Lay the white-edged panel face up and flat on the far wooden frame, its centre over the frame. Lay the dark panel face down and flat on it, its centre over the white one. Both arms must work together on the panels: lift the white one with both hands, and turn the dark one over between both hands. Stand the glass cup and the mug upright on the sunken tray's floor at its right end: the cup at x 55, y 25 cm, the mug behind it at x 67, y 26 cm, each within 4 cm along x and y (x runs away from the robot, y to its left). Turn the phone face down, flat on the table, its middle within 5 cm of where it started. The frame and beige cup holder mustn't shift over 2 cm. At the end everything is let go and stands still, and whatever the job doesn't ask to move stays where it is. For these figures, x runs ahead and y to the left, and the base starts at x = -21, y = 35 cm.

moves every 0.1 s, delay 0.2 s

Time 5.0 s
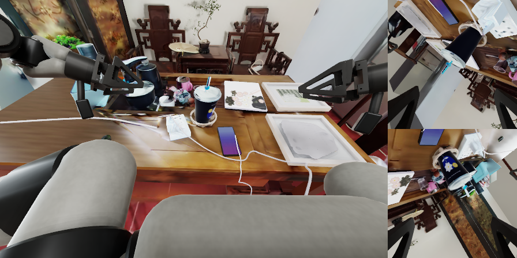C546 R569546329426552543433449446089e621557246 L463548336579555527441554560089e407549258

R496495508496493506500 L521493507494502504500
R496489508498494506500 L521493505493500506500e504458510
R496491508498494505500e497504524 L523487505495498508500e508459511
R497488508498494505500e494510527 L526486504495498508500
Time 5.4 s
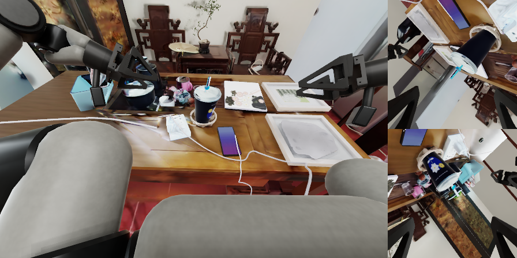C546 R567546332417546531445439443089e622553251 L471546338578559519443558558089e407535263

R497484508499495505500 L529483503496496510500
R498485509499497505500 L531481503496495512500
R498489507497497504500 L534480502495493513500
R498491507496497504500 L536480502495492514500
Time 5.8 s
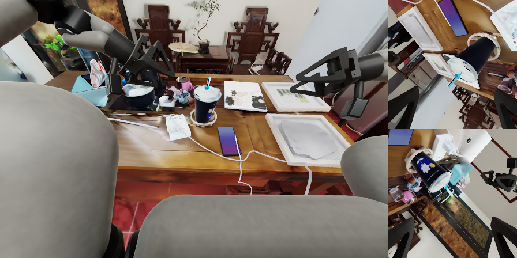C546 R566544335411540522455432442089e620554260 L481544339569571515432556548089e412520268

R498489507496498503500 L538480500495491516500
R498489507495499503500 L539481499495491517500
R498489507495499502500e496492514 L539483498495491518500
R498487508496500502500e495493515 L538486498494491518500
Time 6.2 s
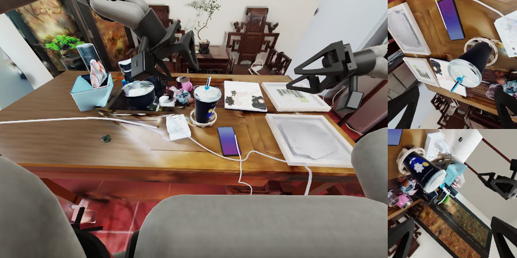C546 R564543338408537516461426446089e619552265 L495540340551585514416545531089e423505272

R497487507496500502500 L537491497493492516500e531483518
R498489507494501501500 L535496496493492515500e529488519
R499488508494503500500 L531505495493493514500
R499486509495503499500 L528508496494493513500
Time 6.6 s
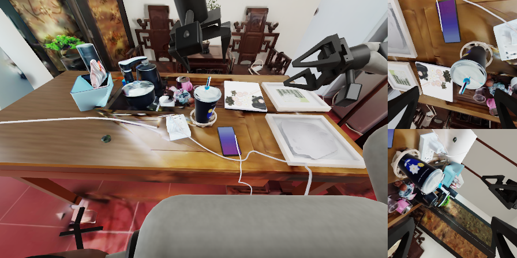C546 R563541341407535512464420453089e619547269 L510535340528595512405527514089e436495277

R500486509495504499500e499475503 L525513495495495511500
R500486509495505499500e498475502 L523518495495495511500
R500486508494504499500 L519524495495495510500
R500486508494505498500 L518527495496497508500e524495508
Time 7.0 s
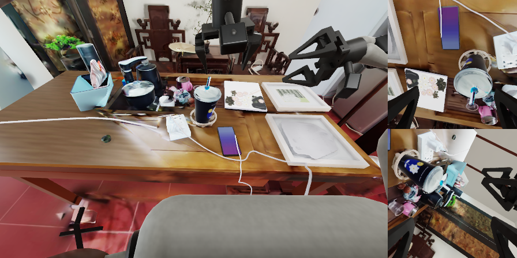C546 R562538345408536513462415463089e619537269 L521539339512599506401512503089e447493284

R499483508495505498500 L514532495497498507500e520497506
R500482508495505498500 L514533495498498505500
R500484509495505498500 L512539495499499503500
R498483509495504498500 L509546494
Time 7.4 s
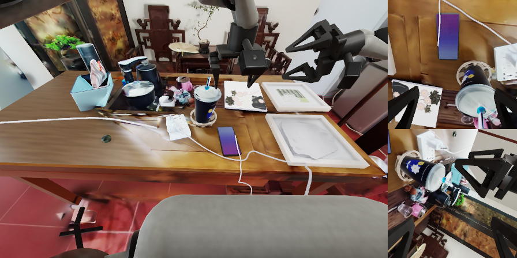C546 R562536348409540514458413476089e617527270 L528550338503600502400503496089e455493288

R497483509495504499500 L507550493
R496482507495503499500 L506550493
R496483506495503499500 L507550493
R496483507495503498500 L507551492e501527519
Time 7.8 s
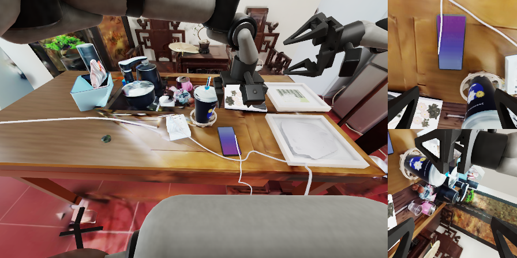C546 R562534352412544517454412489089e613518272 L531568337501600502400501495089e457497292

R496483507495503498500 L507551492e500531520
R495482507495503499500 L507551491497502501500
R496485503 L505530493
R497489500 L501510496
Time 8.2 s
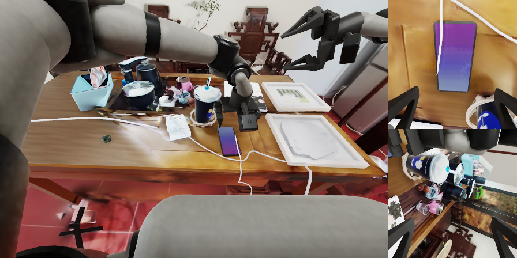C546 R562531355414548517452412502089e607511274 L534588336501600502400501496089e458506298

R498493498
R499495498
R499495498
R499495499
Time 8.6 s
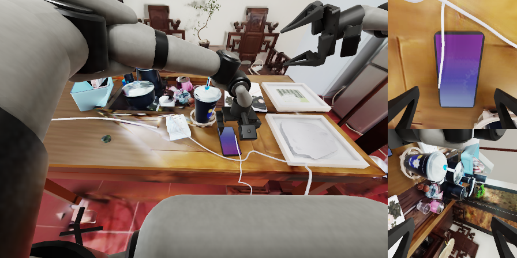C546 R561529356414548518452412503089e605508275 L536594334500600500400500498089e460510300

R500496499
R500496499
R500497500
R500498500
R500498500
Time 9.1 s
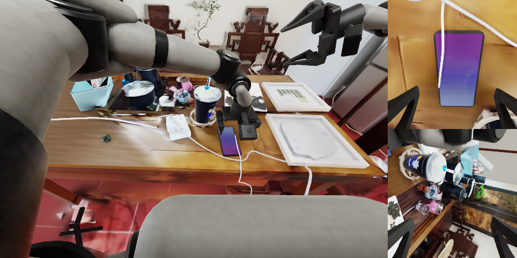C546 R561529356414548517452412502089e605508275 L536593334500600500400500498089e460509300

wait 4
Le508488495
Le518477491
L502497500e524473488
L505496498e527473487
hold
L498499502
